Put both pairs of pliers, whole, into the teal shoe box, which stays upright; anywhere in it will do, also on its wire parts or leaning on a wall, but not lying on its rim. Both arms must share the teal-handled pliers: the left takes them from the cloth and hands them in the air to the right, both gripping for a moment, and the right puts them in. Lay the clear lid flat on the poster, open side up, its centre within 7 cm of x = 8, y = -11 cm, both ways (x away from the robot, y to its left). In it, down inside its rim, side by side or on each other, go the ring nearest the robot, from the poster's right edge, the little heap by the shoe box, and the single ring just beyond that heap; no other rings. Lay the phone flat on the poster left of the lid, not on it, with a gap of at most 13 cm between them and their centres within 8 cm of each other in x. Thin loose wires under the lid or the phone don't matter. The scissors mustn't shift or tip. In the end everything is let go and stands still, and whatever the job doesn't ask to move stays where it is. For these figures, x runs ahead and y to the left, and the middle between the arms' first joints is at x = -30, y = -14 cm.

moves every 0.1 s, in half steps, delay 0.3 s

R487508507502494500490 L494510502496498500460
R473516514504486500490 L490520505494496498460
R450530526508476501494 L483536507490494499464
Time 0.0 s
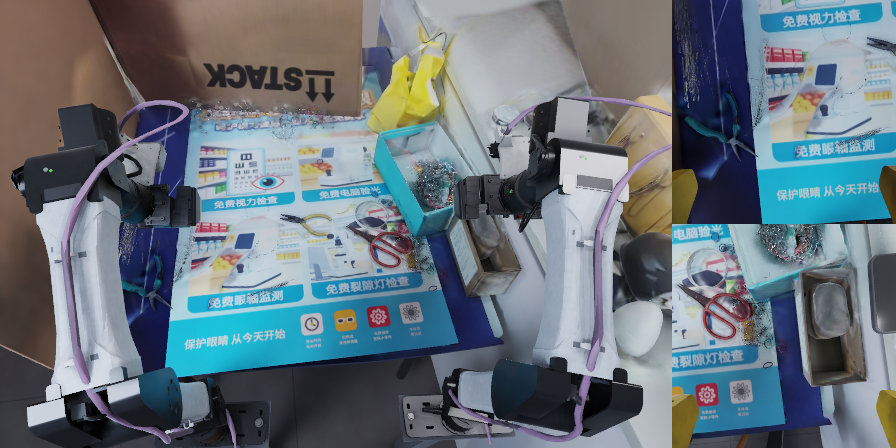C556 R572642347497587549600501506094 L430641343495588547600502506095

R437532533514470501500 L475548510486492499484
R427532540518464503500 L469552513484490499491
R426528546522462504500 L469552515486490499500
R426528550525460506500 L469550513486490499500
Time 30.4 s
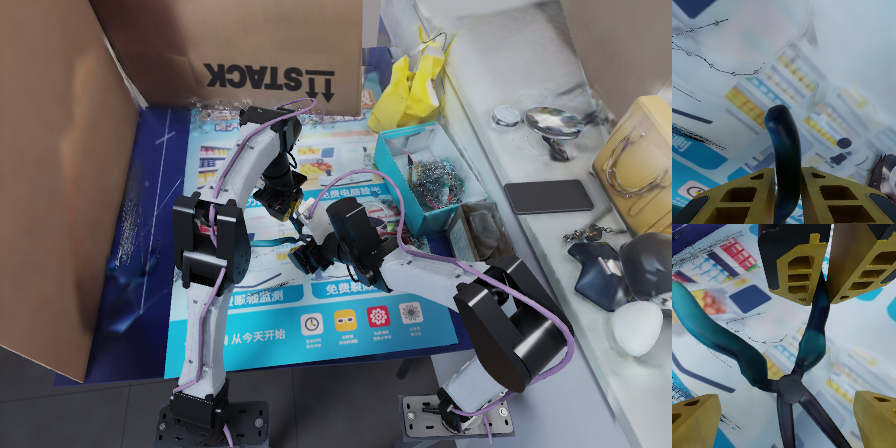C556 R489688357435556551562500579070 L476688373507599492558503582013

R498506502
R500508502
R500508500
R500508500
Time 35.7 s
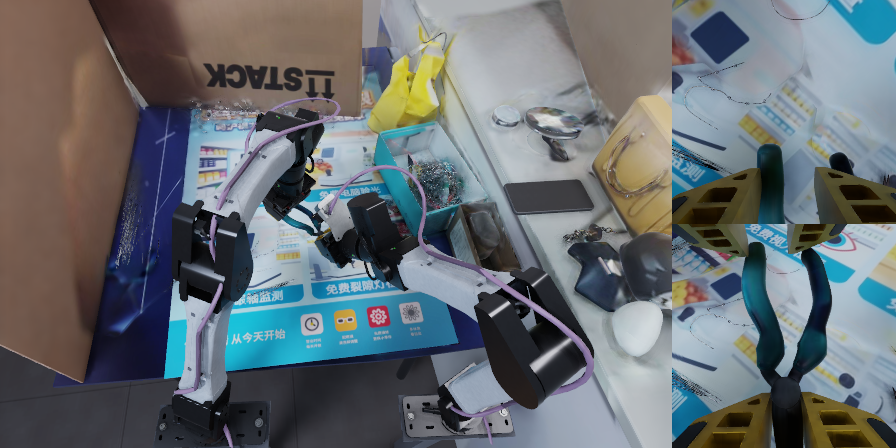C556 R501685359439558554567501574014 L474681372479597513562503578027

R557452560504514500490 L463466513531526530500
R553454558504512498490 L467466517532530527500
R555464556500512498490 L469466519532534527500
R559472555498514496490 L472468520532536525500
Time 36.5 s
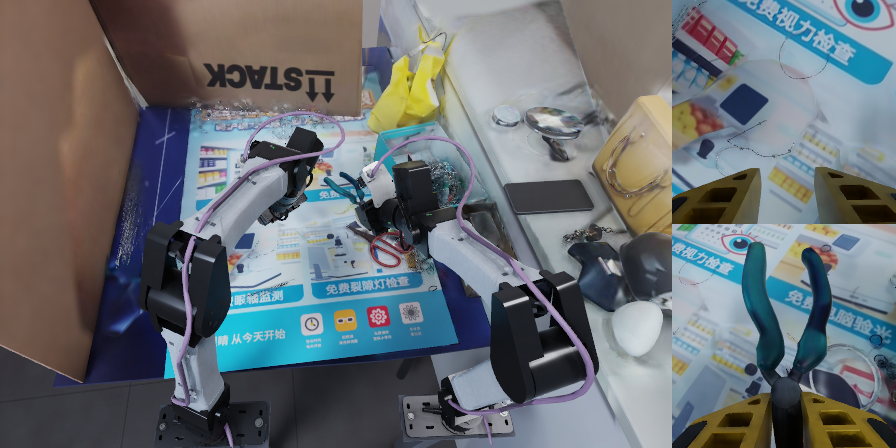C556 R523678375454562563581501558014 L466679372466586538578503563027

R561470557498514496490 L466468529532534517500
R563474555498514496490 L464470527529534516500
R567478553498516496490 L468472525527534514500
R572486550498518496490 L474470524525536508500
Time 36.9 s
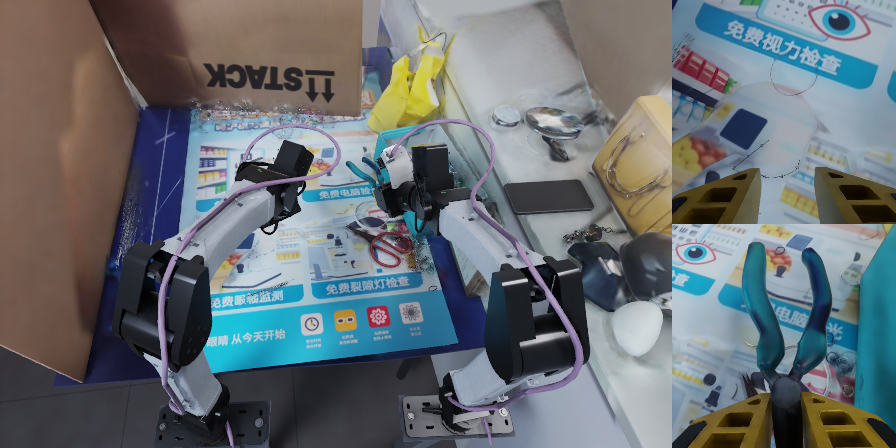C556 R533675384461564566587502549014 L463679373469580552587503549027

R576490548496518496490 L478472524525536506500
R580494546496518496490 L480472522522538504500
R582496543498518496490 L482474520520538504500
R572504542494518495490 L484474519518538503500
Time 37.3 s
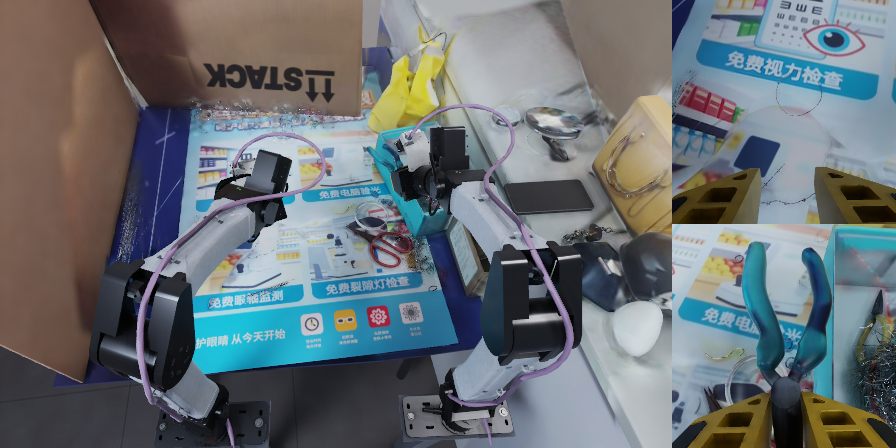C556 R544674392468566568592502540014 L457679374474575561593503536027

R562512543489516493490 L485474517518538503500
R539516539477508490490 L487476515516538503500
R525520530467504489490 L489476513514536503500
R514524519461500489490 L489476513514536503500
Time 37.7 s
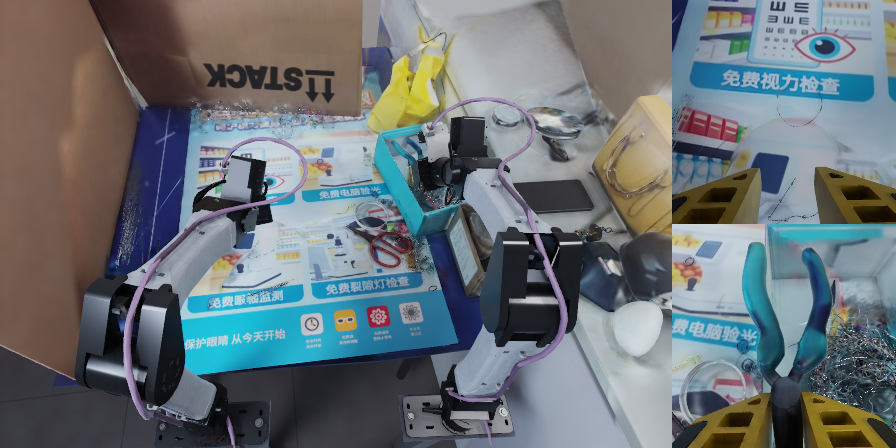C556 R555676398477570568595502530014 L453679375484573567598501522027

R507532507457498487490 L489476511512536503500
R502540498453496488490 L489478509510534503500
R500544494451496488490 L489478509510534501500
R493542491455494492490 L491478509510534501500
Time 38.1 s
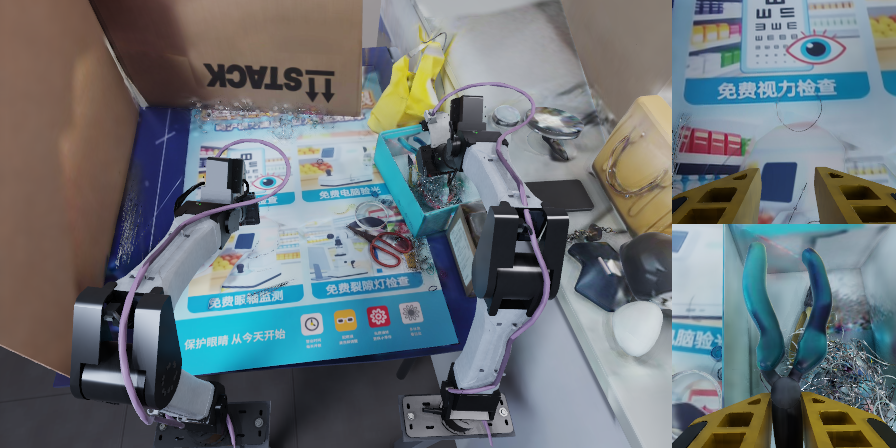C556 R558678406482579558596502527014 L450679376494573568600500508027

R489540487459494493490 L489478509508534503500
R489536487469494494490 L491478509506534503500
R489534491478494496490 L491478509506534503500
R490532497484494497490 L491482511504534504500
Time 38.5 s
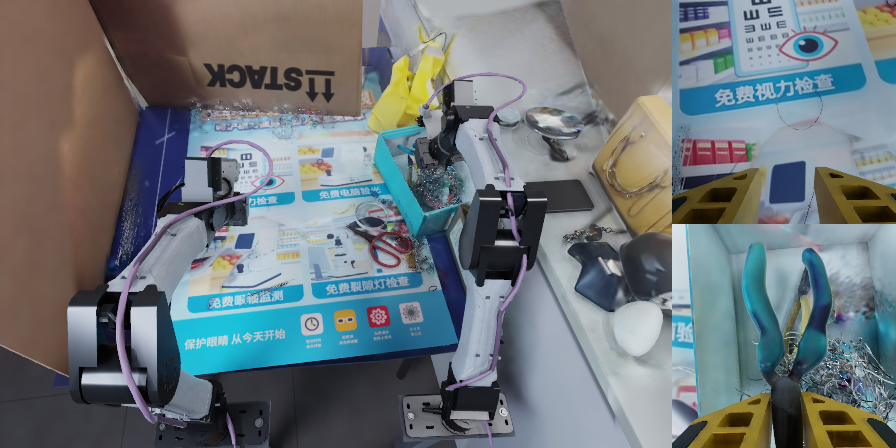C556 R558684410485589543596504527014 L447679376504573568600499496027

R488530505488494499490 L489490509502534504500
R490520505492496499490 L497492508502528504500
R490518503494496498490 L497492506502526504500
R490514503494496498490 L497490506502524504500
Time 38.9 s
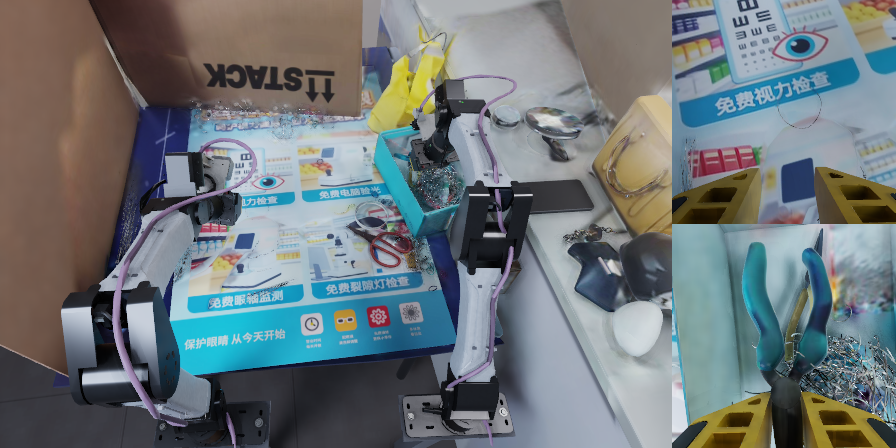C556 R557688411485592536596505527014 L445677377512574566599498484027

R489514507494496498490 L493488509504522504500
R490512505494496500490 L495490508504518504500
R492516499494496500490 L497490506504518504500
R492516497492496501490 L497490508504518504500
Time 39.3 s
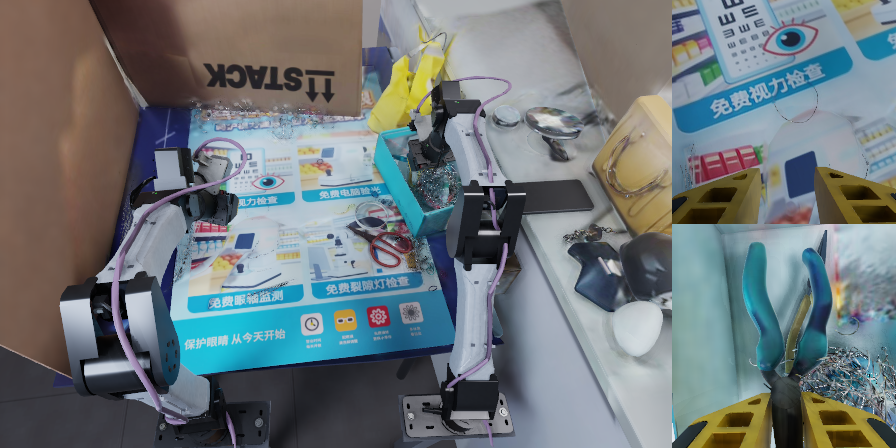C556 R556690413485592536596505528014 L443678377518575563597498475028

R490516501494496500490 L491490509504518502500
R490518505494496500490 L491490509504518502500
R490516499492496501490 L495492506504514502500
R490510495494496500490 L500492506506512502500
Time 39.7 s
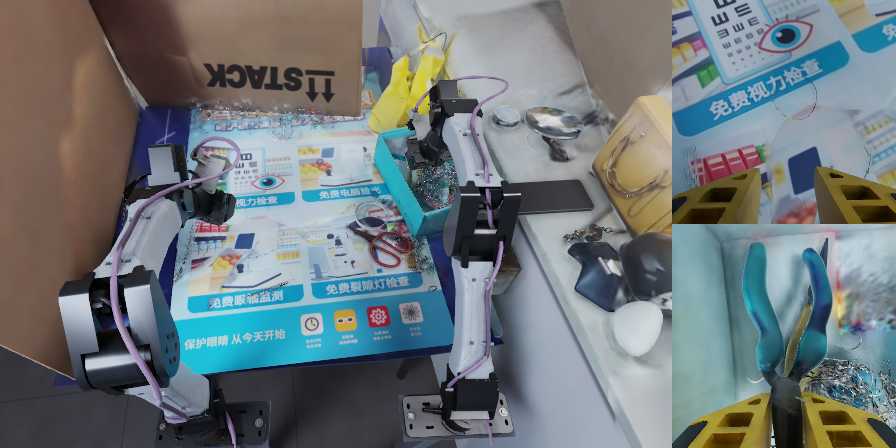C556 R556692415485592535596505528014 L443678378521576561595498469028

R491506491494498500490 L502490506506510502500
R491504487494498500490 L501490508506508502500
R493504487494498500490 L499490510506506502500
R493504489494496500490 L499490510508506501500
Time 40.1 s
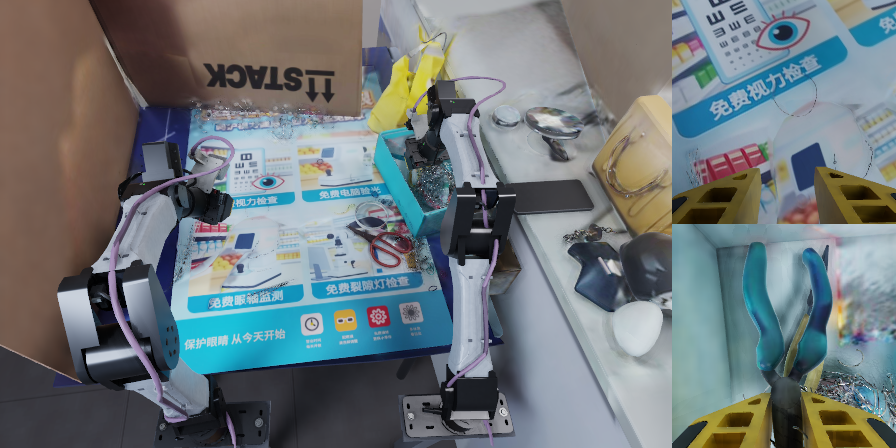C556 R556693416485593535596505528014 L442678377524577559594498466028

R493504489494498500490 L499490510508506501500
R493504489494498500490 L499490510508506501500
R493504489494498500490 L499490510508504501500
R493504489494498500490 L497490510508504503500
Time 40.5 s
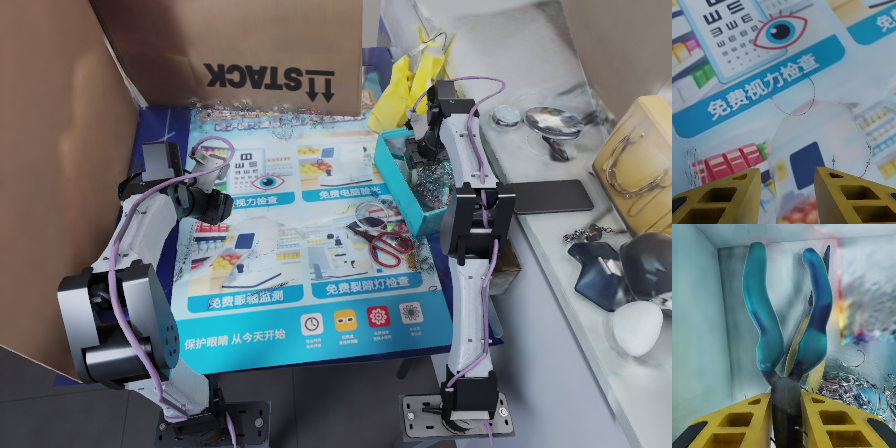C556 R556693416485593535596505528014 L442678377524577559594497465028

R493504489494498500490 L497490510508504501500
R495504490 L497490510508504501500
R496502494 L497490510508504503500
L497490510508504501500
L497490510508504501500
L497490510508504503500
